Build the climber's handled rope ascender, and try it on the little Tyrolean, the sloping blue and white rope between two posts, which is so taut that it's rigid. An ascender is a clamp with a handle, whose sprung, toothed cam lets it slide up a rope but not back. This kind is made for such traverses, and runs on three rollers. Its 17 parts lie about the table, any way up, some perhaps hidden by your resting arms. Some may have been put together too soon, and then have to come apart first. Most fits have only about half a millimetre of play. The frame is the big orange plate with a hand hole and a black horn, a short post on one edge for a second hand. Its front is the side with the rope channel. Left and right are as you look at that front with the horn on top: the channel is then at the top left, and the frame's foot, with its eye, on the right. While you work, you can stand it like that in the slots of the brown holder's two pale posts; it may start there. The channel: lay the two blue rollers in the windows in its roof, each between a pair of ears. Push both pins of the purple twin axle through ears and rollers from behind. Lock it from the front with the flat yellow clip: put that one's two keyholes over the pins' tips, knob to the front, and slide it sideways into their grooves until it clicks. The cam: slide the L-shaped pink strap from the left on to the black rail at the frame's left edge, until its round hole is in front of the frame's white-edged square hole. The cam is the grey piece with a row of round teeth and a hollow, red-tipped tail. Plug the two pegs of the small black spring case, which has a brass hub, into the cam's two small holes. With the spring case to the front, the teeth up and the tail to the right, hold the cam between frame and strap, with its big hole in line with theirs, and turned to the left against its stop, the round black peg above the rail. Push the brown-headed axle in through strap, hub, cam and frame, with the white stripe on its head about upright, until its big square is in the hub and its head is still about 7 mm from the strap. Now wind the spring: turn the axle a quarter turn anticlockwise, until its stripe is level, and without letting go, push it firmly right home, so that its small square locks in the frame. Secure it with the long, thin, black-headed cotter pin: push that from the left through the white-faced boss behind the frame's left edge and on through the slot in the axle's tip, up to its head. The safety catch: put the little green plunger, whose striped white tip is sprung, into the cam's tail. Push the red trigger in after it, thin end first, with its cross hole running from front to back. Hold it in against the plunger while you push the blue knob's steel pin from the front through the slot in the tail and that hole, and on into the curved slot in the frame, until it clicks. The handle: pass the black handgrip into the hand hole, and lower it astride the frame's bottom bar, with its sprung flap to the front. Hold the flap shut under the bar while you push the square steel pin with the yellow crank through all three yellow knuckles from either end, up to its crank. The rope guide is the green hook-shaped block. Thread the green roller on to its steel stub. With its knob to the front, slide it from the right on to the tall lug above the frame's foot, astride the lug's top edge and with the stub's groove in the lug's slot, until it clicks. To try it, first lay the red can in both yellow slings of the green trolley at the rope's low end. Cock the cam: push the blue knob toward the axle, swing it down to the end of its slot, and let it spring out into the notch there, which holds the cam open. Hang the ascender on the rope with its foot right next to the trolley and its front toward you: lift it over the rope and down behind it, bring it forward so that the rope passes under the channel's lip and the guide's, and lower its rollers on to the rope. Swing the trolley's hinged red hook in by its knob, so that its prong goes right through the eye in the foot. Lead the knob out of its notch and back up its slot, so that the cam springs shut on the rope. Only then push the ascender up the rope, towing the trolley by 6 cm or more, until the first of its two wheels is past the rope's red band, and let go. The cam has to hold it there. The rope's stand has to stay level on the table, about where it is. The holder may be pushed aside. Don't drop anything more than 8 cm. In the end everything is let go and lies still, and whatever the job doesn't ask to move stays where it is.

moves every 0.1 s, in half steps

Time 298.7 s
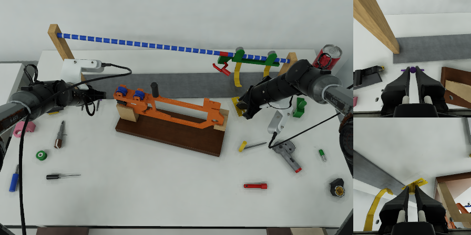C560 R544664358459587526447501415012 L430661365502583556600501496012

hold
hold
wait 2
L476496493494498497490
L452492487488496495490
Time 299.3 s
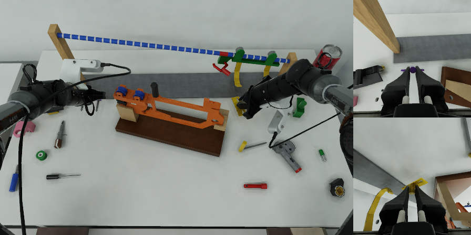C560 R544664358459587526447501415012 L428661365502584555600500496012

L452450498498502496490
L465412514510504497490
L498374522523508497490
L522358520528510497490
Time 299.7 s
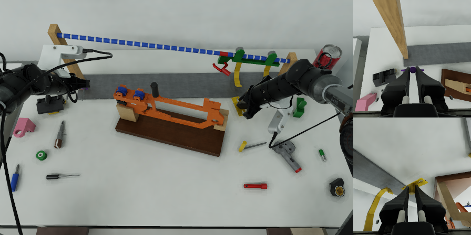C560 R544664358459587526447501415012 L423646367504579561600500494012

L539354509528508494490
L547354503528508494490
L551354493529508491490
L550354487529506491490
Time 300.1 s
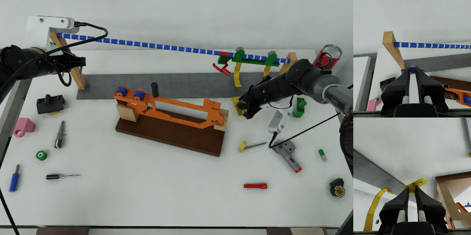C560 R544664358459587526447501415012 L429621368508568573599499490012

L549356477529506491490
L549356469527506490490
L551360459525508491490
L552364452524508490490
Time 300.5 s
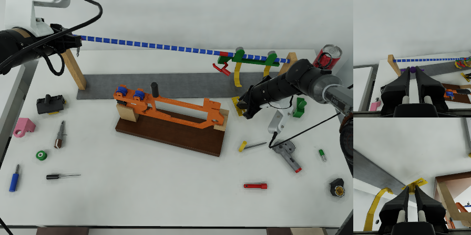C560 R544664358459587526447501415012 L437596362514555582599497486012

L559370440518512491490
L563376431511514490490
L577414453498514492490
L587452481490512494490
